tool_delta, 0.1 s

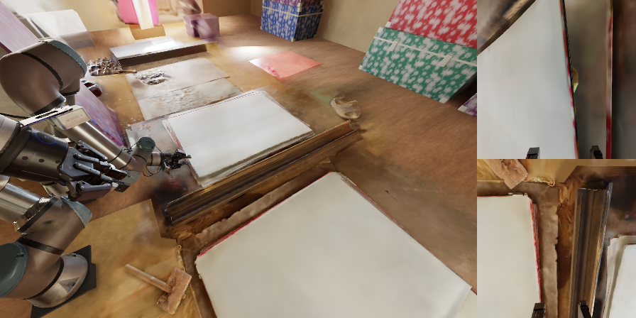R -260 322 211, 40 88 25, -51 -1 86, 30. L -307 810 683, 73 53 43, -45 85 -27, 45. Camera 845, 1 76 65, 100 -1 0

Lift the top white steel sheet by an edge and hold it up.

R500500500500500500499 L500501503500500500499
